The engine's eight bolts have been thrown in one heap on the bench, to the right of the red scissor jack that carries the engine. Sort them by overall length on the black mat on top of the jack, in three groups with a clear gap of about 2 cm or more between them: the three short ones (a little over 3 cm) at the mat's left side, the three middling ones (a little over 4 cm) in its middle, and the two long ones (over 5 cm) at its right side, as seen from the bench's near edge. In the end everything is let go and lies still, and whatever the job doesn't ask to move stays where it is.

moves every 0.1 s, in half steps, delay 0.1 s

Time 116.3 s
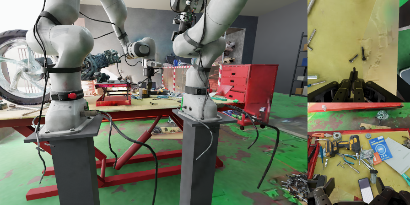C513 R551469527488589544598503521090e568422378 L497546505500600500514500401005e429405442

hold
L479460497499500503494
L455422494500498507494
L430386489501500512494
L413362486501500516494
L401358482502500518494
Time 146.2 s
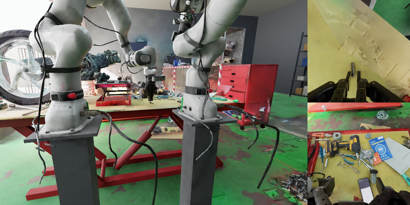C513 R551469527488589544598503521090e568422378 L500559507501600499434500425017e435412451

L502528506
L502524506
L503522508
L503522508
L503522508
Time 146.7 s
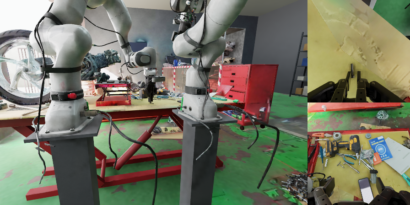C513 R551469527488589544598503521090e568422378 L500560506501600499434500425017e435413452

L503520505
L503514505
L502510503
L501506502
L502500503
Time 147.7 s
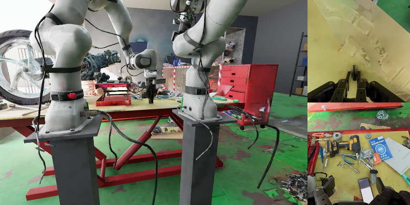C513 R551469527488589544598503521090e568422378 L500563508501600500435501424017e436415454

L496496498
L496496498
L496496498
L496496498499500503482
L496496498499500503482
L496496498499500503483
L496496498499500503490
L497496499499500503490
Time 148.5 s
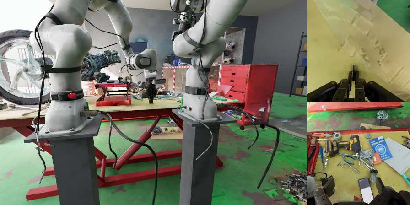C513 R551469527488589544598503521090e568422378 L500563507501600500435500424010e436415454

L497496499500500500490
hold
hold
hold
hold
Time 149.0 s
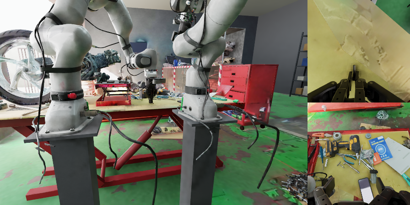C513 R551469527488589544598503521090e568422378 L500562507500600500435500424010e436414453

L499484498
L499468498
L496452498500488500490
L494440495498474501490
L489438488497460499490
L486442483496450498490
L480448477497446495490
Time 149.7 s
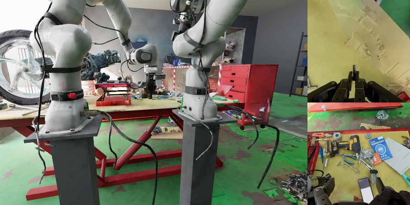C513 R551469527488589544598503521090e568422378 L499554510498600502445500417010e435411449

L475456474497444495490
L473464475495450496490
L473470477496456498490
L483482482496470498490
L492492484495482496490
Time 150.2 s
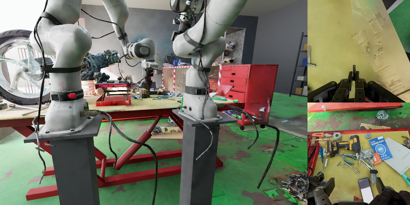C513 R551469527488589544598503521090e568422378 L494546509498600502472501404010e432406442

L500498483495490496490
L503502483495494496490
L504502485495496496490
L504502485495496496490
L502500489
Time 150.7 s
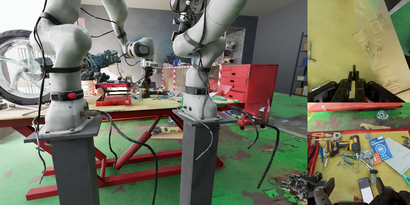C513 R551469527488589544598503521090e568422378 L494546508498600501477501403010e431405440

L500500493
hold
hold
hold
hold
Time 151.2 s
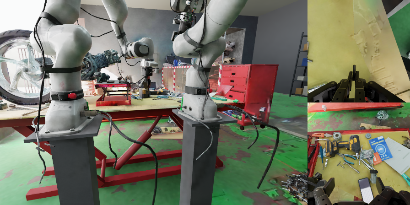C513 R551469527488589544598503520090e568422378 L494546506499600499479499402010e431405440

hold
hold
hold
hold
L484460501506496498490
L464418500512490497490
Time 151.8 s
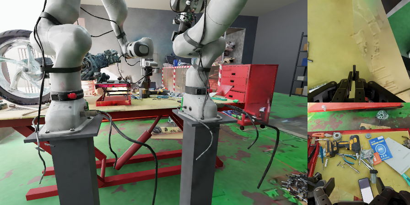C513 R551469527488589544598503520090e568422378 L494546506499600499478499402010e431404438

L444378499517486496490
L427352496521484498490
L410348491522484500490
L400354488520484501490
L396392486517486500490
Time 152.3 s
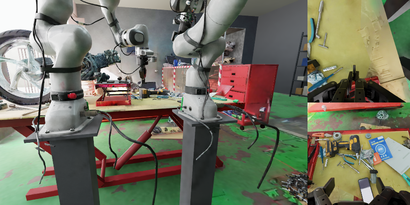C513 R551469527488589544598503520090e568422378 L486525508502600509486509401010e424398421

L393426485516486502490
L394452487513488501490
L424478491508492502490
L425490493508492502490
L420496496510490500490
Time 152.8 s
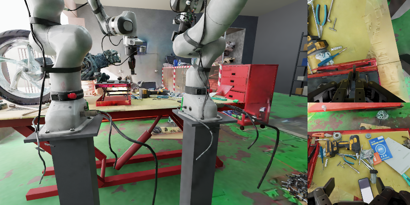C513 R551469527488589544598503520090e568422378 L469511505501598518494518402010e415395399

L410498499513490501490
L425498500513492501490
L420494499513492501490
L415492500516492502490
L403492500517492503490
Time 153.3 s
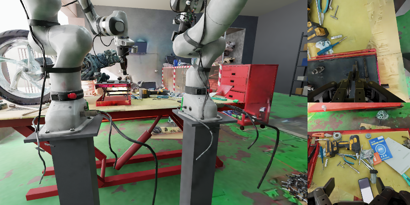C513 R551469527488589544598503520090e568422378 L455512503501598522500522402010e412396391

L421492501515494504490
L415492500515492504490
L411490500516492506490
L399490501517492508490
L415490502514494507490
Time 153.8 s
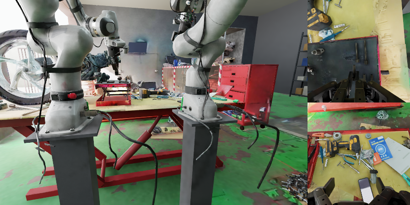C513 R551469527488589544598503520090e568422378 L442512502501596527506527404010e410399382

L412492502516494509490
L407494502516494509490
L397496502517492510490
L415494502514494510490
L423504501514494510490
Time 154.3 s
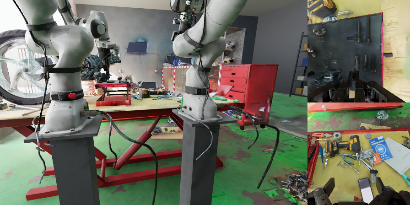C513 R551469527488589544598503520090e568422378 L427513501500594533511533406010e410401374

L436512502514496510490
L440518504512496511490
L446520503510496510490
L460526498506494505490
L482530498504496502490e428494529
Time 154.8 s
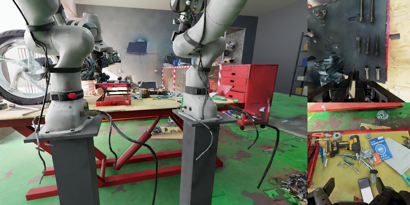C513 R551469527488589544598503520090e568422378 L416516500494592539512540409010e408402372

L497530499
L498530501
L495530503
L493534504
L497532502
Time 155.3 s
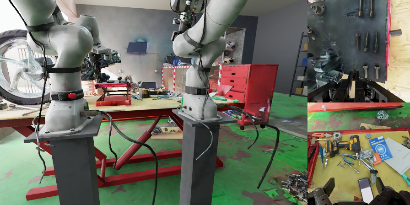C513 R551469527488589544598503520090e568422378 L414518500496591541513541410010e398403374

L497532502
L497528502
L497524502
L497520502
L495518503
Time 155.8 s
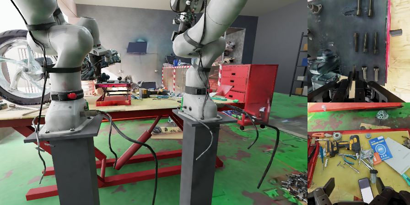C513 R551469527488589544598503520090e568422378 L415520500496591541513541410010e399402377

L494518502
L494516502
L495514503
L496508505
L496502508
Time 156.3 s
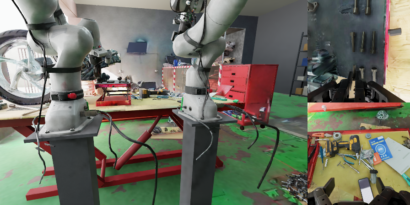C513 R551469527488589544598503520090e568422378 L415523499494592540513540409010e399401379

L494496509
L493494507
L493494507
L492494506
L493494504
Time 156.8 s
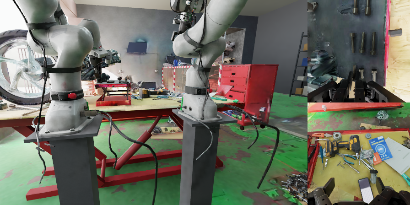C513 R551469527488589544598503520090e568422378 L415523500494591540513541410010e399400380

L495494506
L498496504
hold
hold
hold
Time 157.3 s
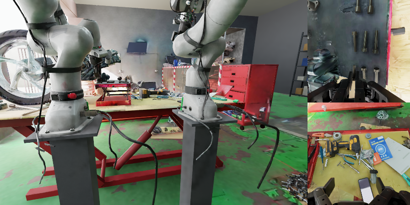C513 R551469527488589544598503520090e568422378 L414523500494591541513541410010e400400380

hold
hold
L502498499500500500514
L502498499500500500507
L502498499500500500508
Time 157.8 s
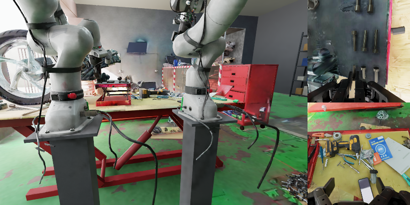C513 R551469527488589544598503520090e568422378 L414523500493591540513541410014e400400380

hold
hold
L503500498
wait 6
L502480499
L502462499
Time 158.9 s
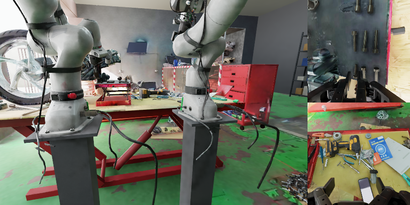C513 R551469527488589544598503520090e568422378 L414523500493591540513541409017e399400380

L505426494491496497500
L510394486483490492500
L524376464472488487540
L537370444464488483540
L547384423458488480540
